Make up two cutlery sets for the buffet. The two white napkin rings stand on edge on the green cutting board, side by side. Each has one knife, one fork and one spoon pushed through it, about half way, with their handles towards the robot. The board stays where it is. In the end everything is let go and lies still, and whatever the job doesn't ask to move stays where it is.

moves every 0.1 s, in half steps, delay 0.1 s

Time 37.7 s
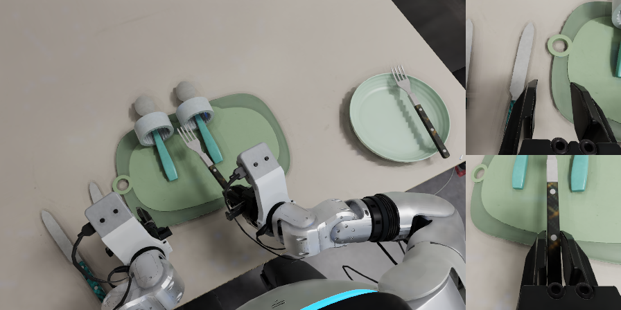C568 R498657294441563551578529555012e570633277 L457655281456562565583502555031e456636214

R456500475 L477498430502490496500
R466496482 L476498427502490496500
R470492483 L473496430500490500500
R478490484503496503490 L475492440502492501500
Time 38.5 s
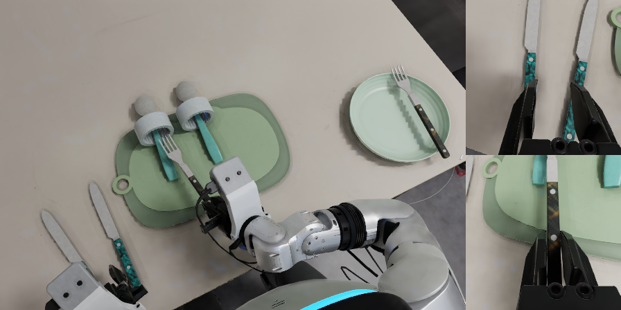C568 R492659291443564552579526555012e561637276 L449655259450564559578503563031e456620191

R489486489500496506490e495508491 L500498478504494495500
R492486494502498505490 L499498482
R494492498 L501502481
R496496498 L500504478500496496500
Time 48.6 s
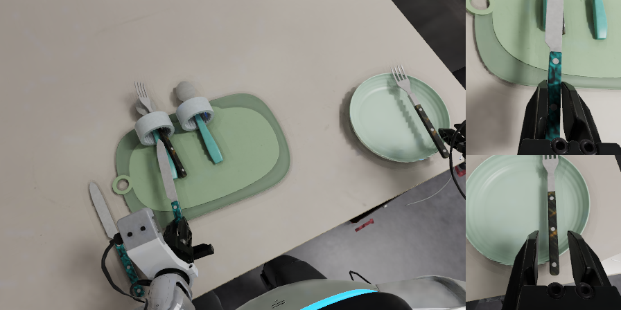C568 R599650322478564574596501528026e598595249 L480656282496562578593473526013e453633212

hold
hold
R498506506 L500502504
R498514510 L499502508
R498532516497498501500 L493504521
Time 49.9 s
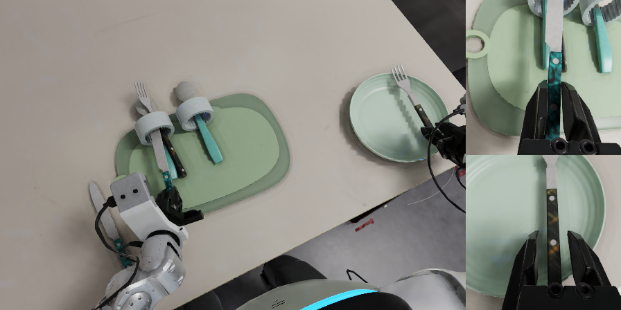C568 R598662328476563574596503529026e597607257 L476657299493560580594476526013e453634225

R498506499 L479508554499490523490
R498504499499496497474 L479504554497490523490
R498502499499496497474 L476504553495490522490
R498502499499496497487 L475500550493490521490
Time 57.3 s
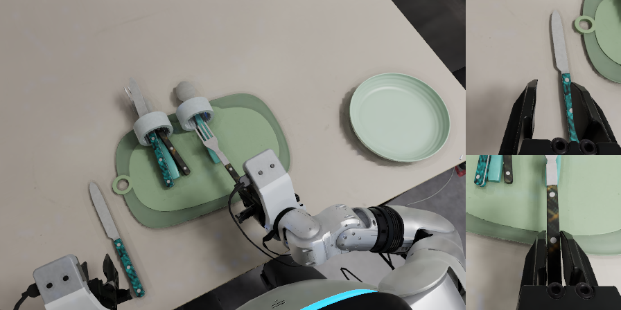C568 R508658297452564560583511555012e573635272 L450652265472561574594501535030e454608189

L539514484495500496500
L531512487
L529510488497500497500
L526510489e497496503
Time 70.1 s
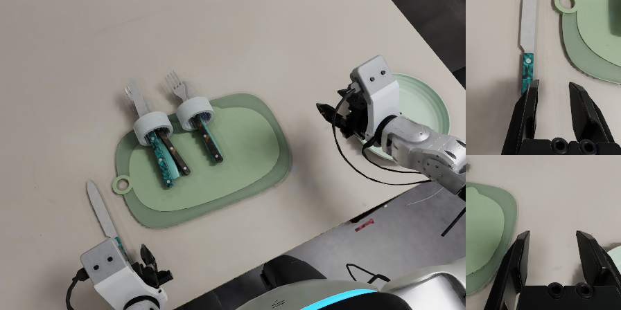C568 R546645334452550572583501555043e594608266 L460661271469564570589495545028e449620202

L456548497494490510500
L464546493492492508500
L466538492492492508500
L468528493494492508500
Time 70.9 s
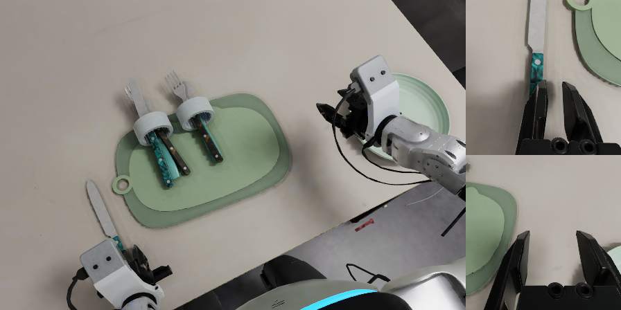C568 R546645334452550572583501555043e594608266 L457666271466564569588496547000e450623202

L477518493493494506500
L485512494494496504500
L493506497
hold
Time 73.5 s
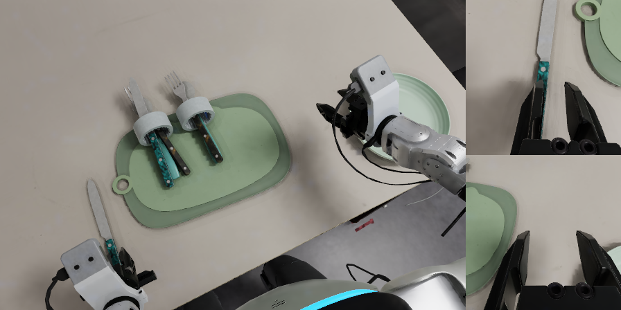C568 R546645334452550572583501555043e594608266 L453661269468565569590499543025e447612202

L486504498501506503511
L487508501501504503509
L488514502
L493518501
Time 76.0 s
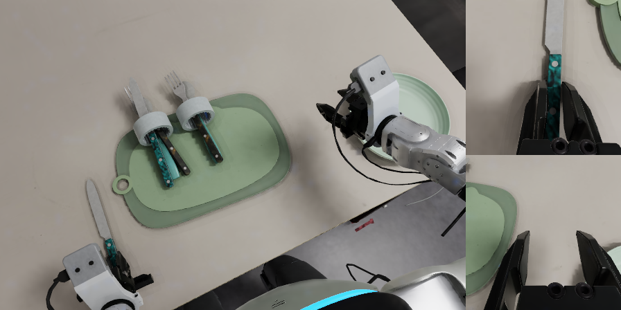C568 R546645334452550572583501555043e594608266 L450668269469564570592500540014e448615201

L500482500
L506462502502502496490
L508446508504502491490
L507458509506502492490
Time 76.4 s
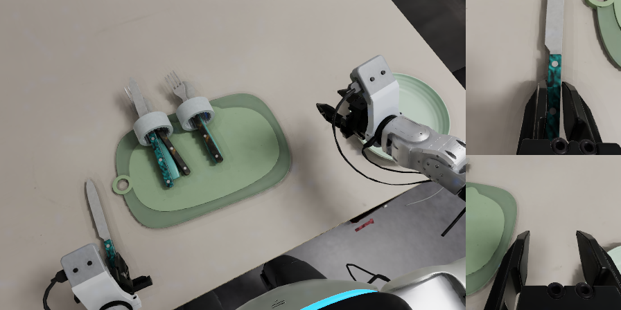C568 R546645334452550572583501555043e594608266 L450664268470566569592501539014e447612201

L506474511505500493490
L503488508
L500492504
L498492506
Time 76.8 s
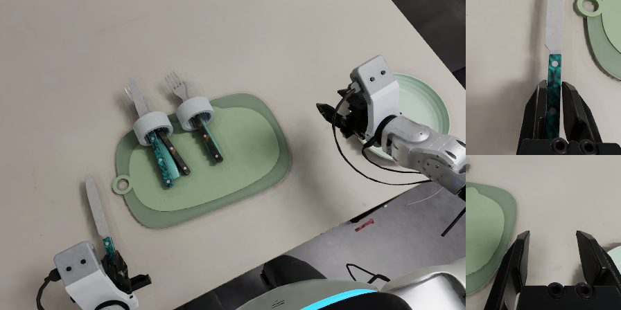C568 R546645334452550572583501555043e594608266 L452661269473566570592497538014e446608201

L498494506
L498496504
L498496504
L499496502
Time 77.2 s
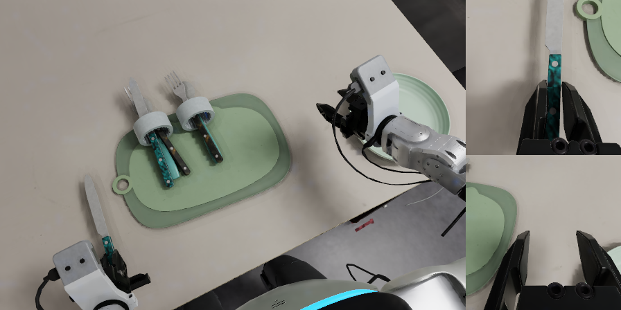C568 R546645334452550572583501555043e594608266 L451661269472566570592497539014e446608201

hold
hold
hold
hold
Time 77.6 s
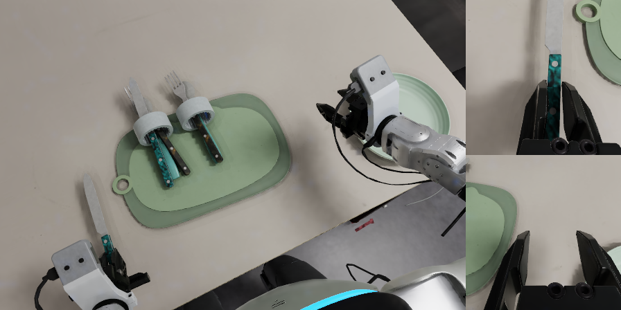C568 R546645334452550572583501555043e594608266 L451660270472565571592497539014e446607201

L504498502502502496490
L509496504502504494490
L519488506504508484490
L528480510507512477490
L533474514510514472490
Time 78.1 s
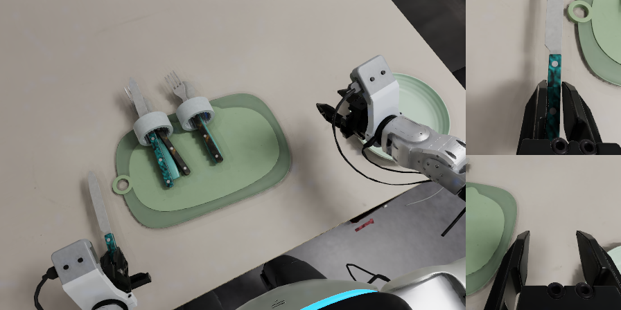C568 R546645334452550572583501555043e594608266 L454659270480566573593490534014e446604202

L538470518511516470490
L538468518511516470490
L538468518511516468490
L542472520511514470490
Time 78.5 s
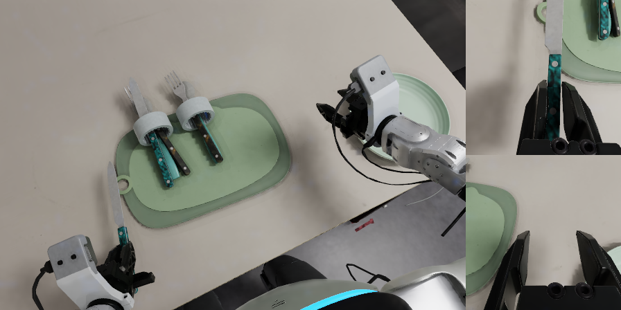C568 R546645334452550572583501555043e594608266 L461654273500564577593472523014e446599204

L545478523511510474490
L557490528507506483490e499590476
L570502529501506492490
L553512513494508500490
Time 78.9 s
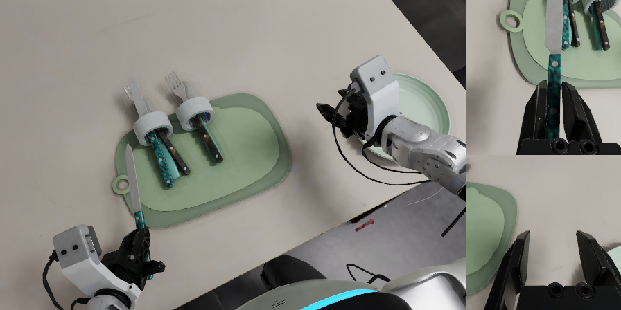C568 R546645334452550572583501555043e594608266 L470649280511555583589457517014e446606204

L554524505490506504490
L559524514492502503490
L558512518
L551518513494504504490
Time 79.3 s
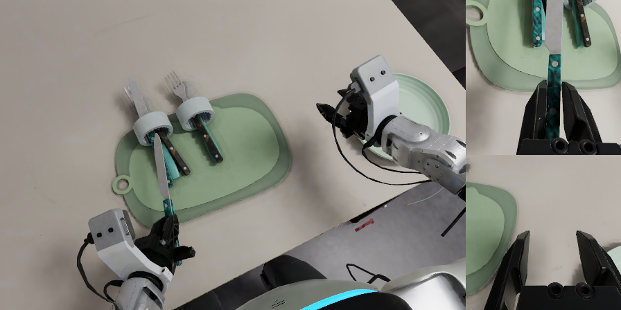C568 R546645334452550572583501555043e594608266 L480651283513557581589457516014e447622209

L550518515494502504490
L552514520
L538518514496502505490
L531514513
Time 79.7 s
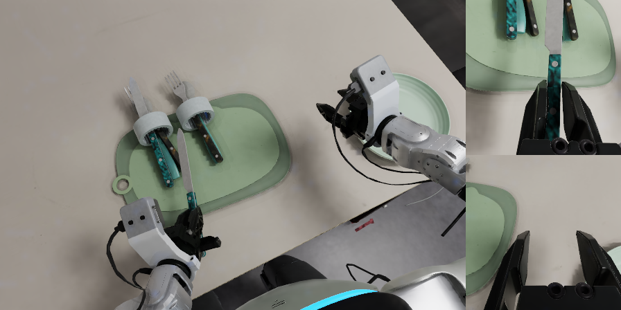C568 R546645334452550572583501555043e594608266 L488653287513559580589458517014e451632217

L528510512
L524508510
L520506508
L518502508
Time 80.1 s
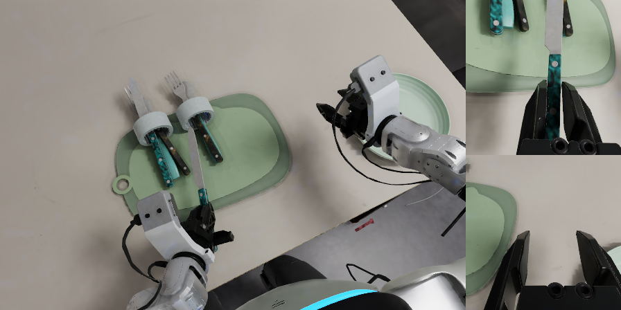C568 R546645334452550572583501555043e594608266 L492655288512560579590459517014e454636221

L518502508
L518502508
L518502508
L515500506
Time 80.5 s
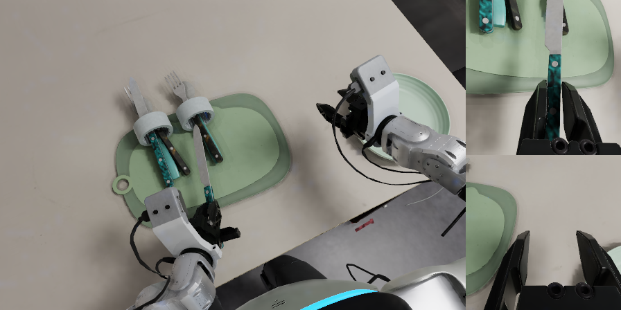C568 R546645334452550572583501555043e594608266 L494655290512560579590459517014e456637223

L511500505
L508498501
L508498501
L508496501
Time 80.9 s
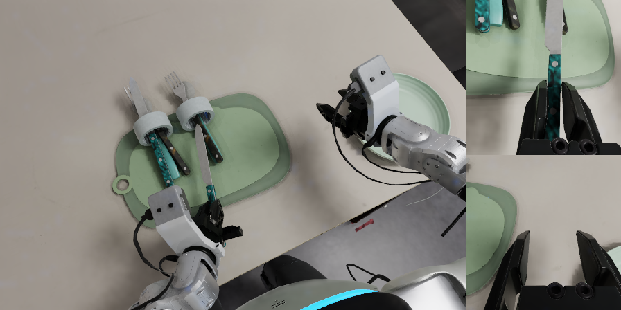C568 R546645334452550572583501555043e594608266 L495656290511560579590460518014e456638224

L508496501
L506496500
L504498500
hold
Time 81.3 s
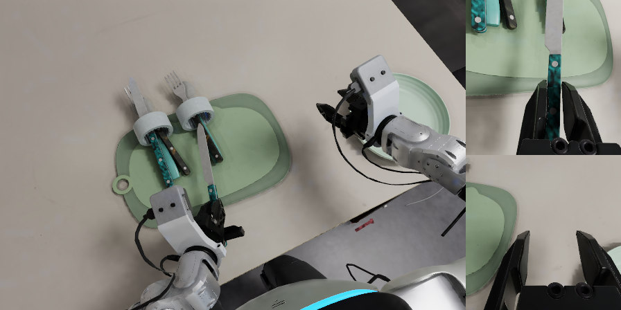C568 R546645334452550572583501555044e594608266 L496655290512560579590460516014e457638224

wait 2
L501502503
L500504504
L496508514
L492512520
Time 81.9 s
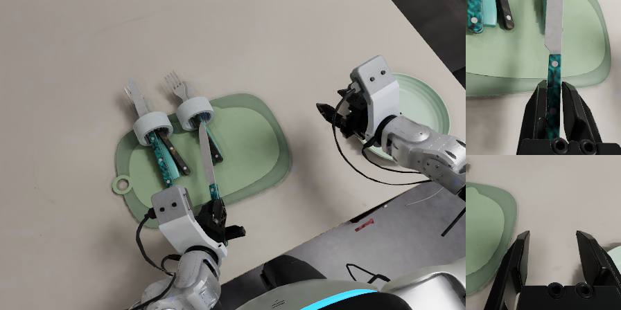C568 R546645334452550572583501555043e594608266 L496656291513559580590460516014e457638225

L486510529502498501490
L483508536
L480504542
L480504542
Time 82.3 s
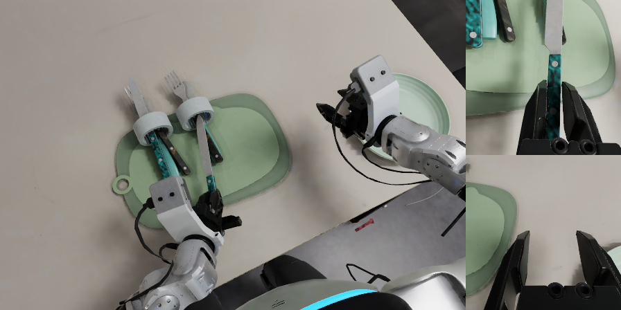C568 R546645334452550572583501555044e594608266 L494657297512558581591460515014e457638228

L482506542498496504490
L483506545501496507490
L485506550500494515490
L485508550499492523490
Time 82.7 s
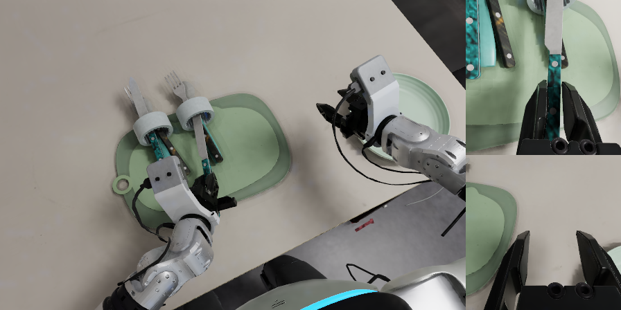C568 R546645334452550572583501555043e594608266 L492657305509558581592464516014e458637234

L485506552499490528490
L481508551498490530490
L479506550497490529490
L477504549495490528490
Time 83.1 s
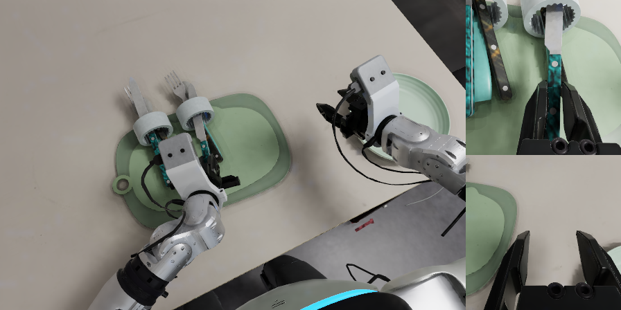C568 R546645334452550572583501555043e594608266 L491657314497558581596479519014e462635244

L474502547494490526490
L474502547494490524490
L478502543495492522490
L477502538496492520490
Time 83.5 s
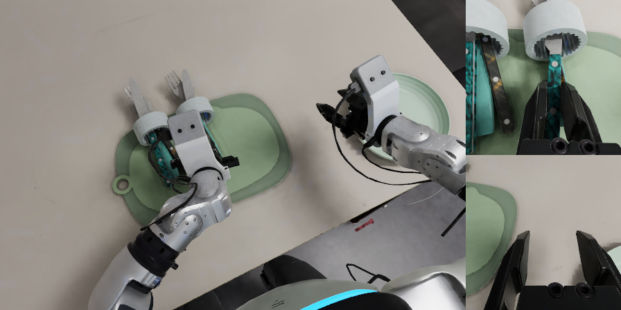C568 R546645334452550572583501555044e594608266 L488658322485559579597494523014e465632251

L482506527500492515490
L485508520504494510490
L490506513508496508490
L492504508507498503490
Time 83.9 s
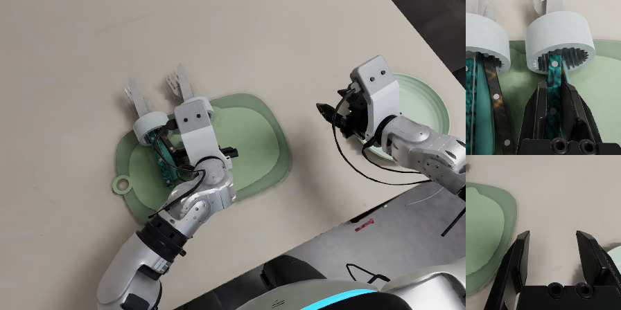C568 R546645334452550572583501555044e594608266 L487659325479557579597501525014e468631254

L494502504
L495502502
L493502501500498500514
L493500501500496500510
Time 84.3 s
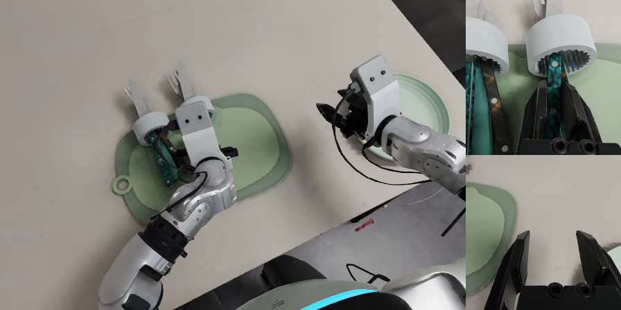C568 R546645334452550572583501555044e594608266 L487659326479555581597501524015e468632254

L493502501500496500507
L494502500
L496502500
hold
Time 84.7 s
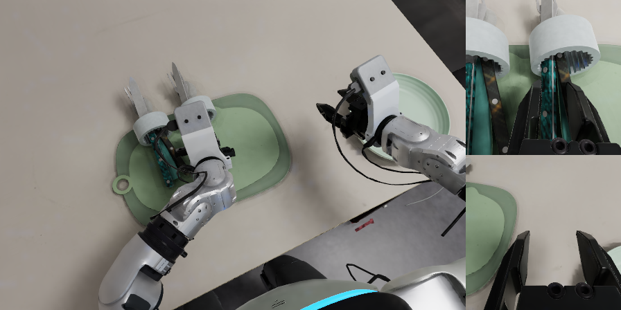C568 R546645334452550572583501555044e594608266 L487659326479555581597500525023e468632254

hold
hold
L499490497
L500480494
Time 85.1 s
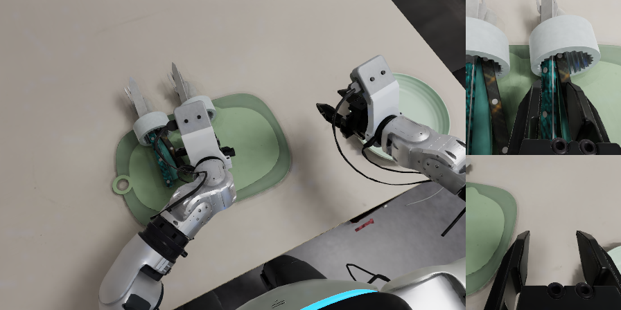C568 R546645334452550572583501555044e594608266 L486659326478555580597501526023e467631253

L501458481
L503438473
L492436458501504498508
L483444447502504496508
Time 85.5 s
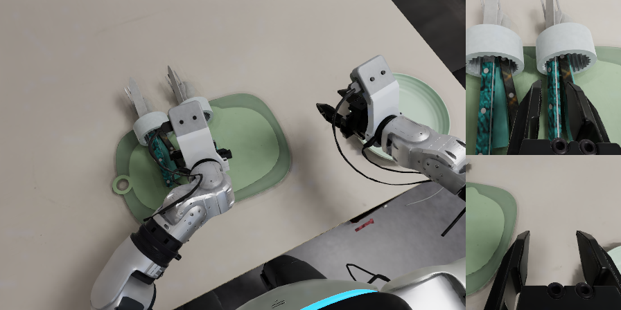C568 R546645334452550572583501555044e594608266 L484652321476556579596502527026e464631251

L480456448e466502466
L474468448502504496506e466504457
L463470450503504497506
L454474448
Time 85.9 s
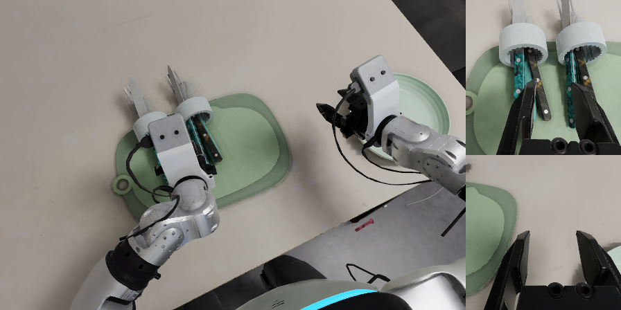C568 R546645334452550572583501555044e594608266 L477647311476556579596502527035e457630244

L455478451503504497505
L452482454503504497505
L447484456
L447482456503504497505
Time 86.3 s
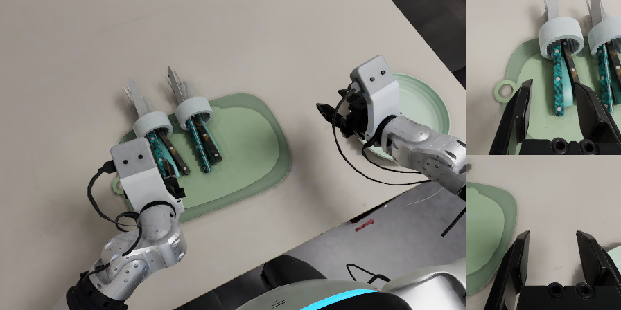C568 R546645334452550572583501555044e594608266 L466646302476556579596503528040e449626232

L445482455503504497505
L446482458504504495500
L470482479504504495500
L472480484506502496505e497482460
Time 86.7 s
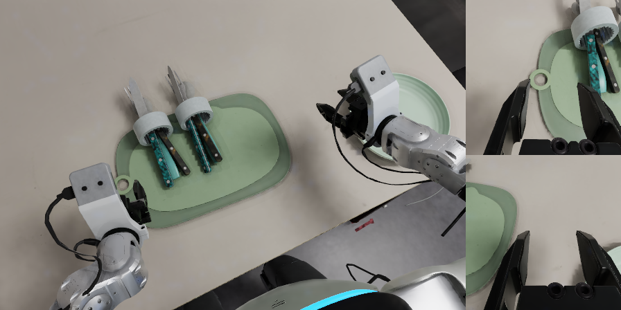C568 R546645334452550572583501555044e594608266 L456645293477557579596503527044e445620219

L471486481506502496505e500482459
L461490473
L468480484506502502500
L473480491506500500500
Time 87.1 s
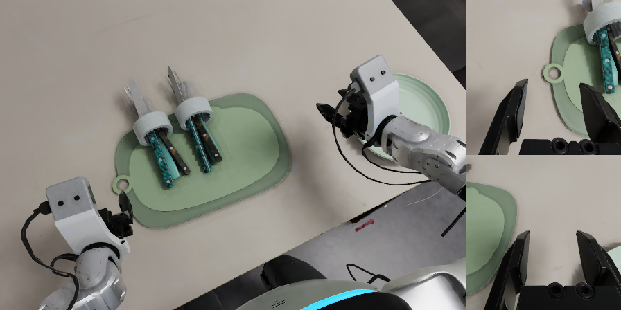C568 R546645334452550572583501555044e594608266 L451645289479558579597500526049e444616212

L479484493
L479488493
L481490494
L481490494
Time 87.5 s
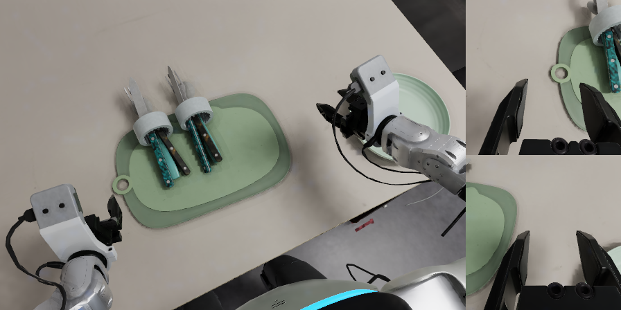C568 R546645334452550572583501555044e594608266 L448644287479557579597499526049e444613208

L481488494
L480490492
L484488496e505500489
L489488500e502506494
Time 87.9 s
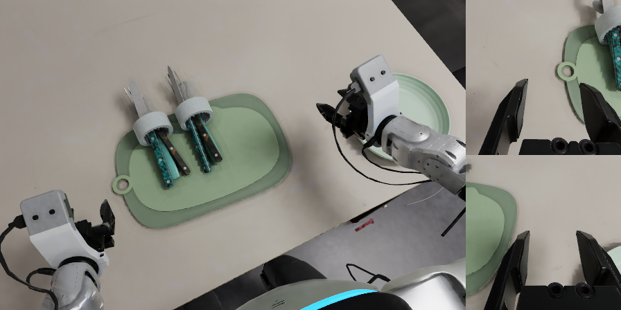C568 R546645334452550572583501555044e594608266 L446643285479557580597499526049e445611206

L493492501
L494496500
L496498500
L496498500
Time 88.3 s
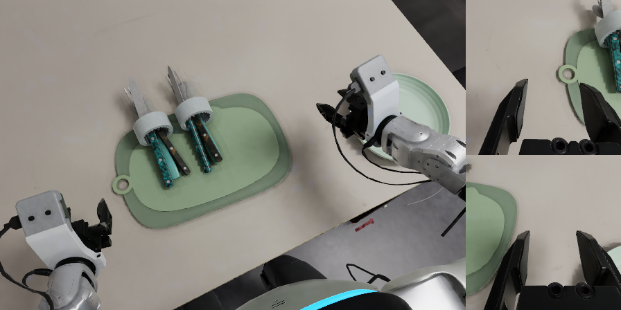C568 R546645334452550572583501555044e594608266 L445643286479556580597499526049e445612205

hold
hold
hold
hold
hold
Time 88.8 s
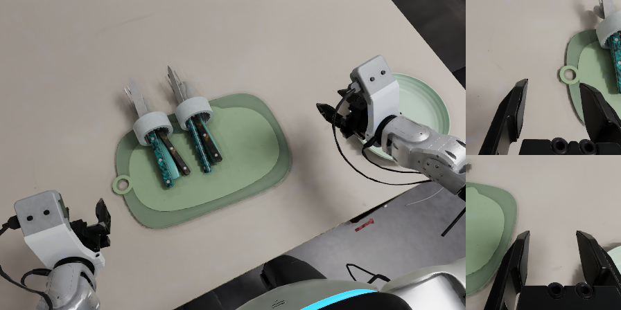C568 R546645334452550572583501555044e594608266 L445642286478556580596499526049e445612205

hold
hold
hold
hold
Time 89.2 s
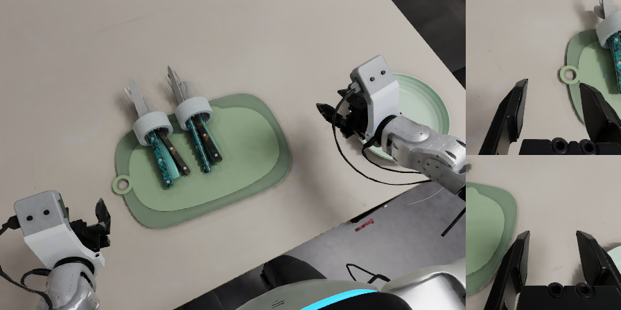C568 R546645334452550572583501555044e594608266 L445642286478556580596499526049e445612205

hold
hold
hold
hold
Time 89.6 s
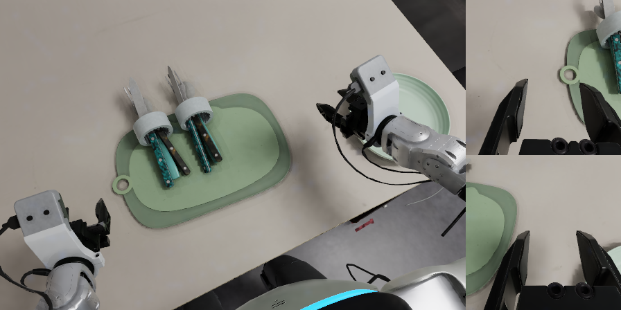C568 R546645334452550572583501555044e594608266 L445642286478556580596500526049e445612205

done
